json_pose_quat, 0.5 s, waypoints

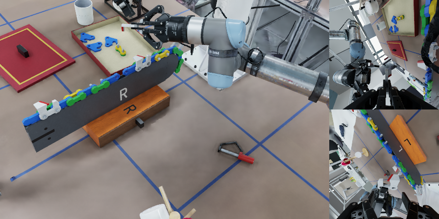R 423 -70 363, -11 74 -66, -61 -58 -55, 76. L 427 -35 343, 46 -86 -22, 37 40 -83, 9. Camera 936 621 904, -47 -46 -75, -75 66 7
{"right": {"position": [0.423, -0.070, 0.363], "rotation": [0.371, -0.869, 0.272, 0.181], "gripper": 0.076}, "left": {"position": [0.427, -0.035, 0.343], "rotation": [0.309, 0.023, 0.779, -0.545], "gripper": 0.009}}

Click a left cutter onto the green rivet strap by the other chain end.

{"right": {"position": [0.422, -0.058, 0.352], "rotation": [0.372, -0.868, 0.272, 0.182]}, "left": {"rotation": [0.309, 0.024, 0.779, -0.545], "gripper": 0.000}}
